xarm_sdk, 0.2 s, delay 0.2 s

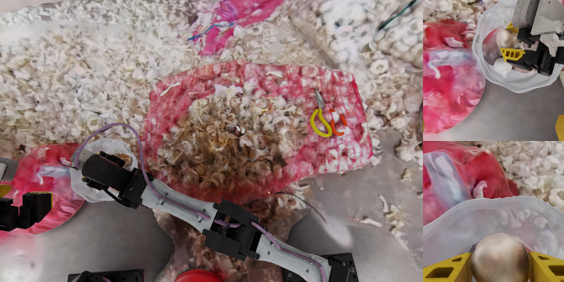R 335 342 110, 41 76 -51, 88 -47 2, 40. L 236 398 276, 48 -11 -87, -21 -98 1, 94. Camera 143 -4 789, 34 -2 -94, -7 -100 0
right.set_servo_cartesian([335.2, 341.7, 110.2, 178.0, -59.5, 63.7])
right.set_gripper_position(356)
left.set_servo_cartesian([236.2, 398.4, 276.3, 179.6, -29.8, -12.2])
left.set_gripper_position(843)

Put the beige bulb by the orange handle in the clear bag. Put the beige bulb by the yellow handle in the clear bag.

right.set_servo_cartesian([339.8, 348.1, 97.3, 178.9, -61.0, 62.8])
right.set_gripper_position(0)
left.set_gripper_position(846)
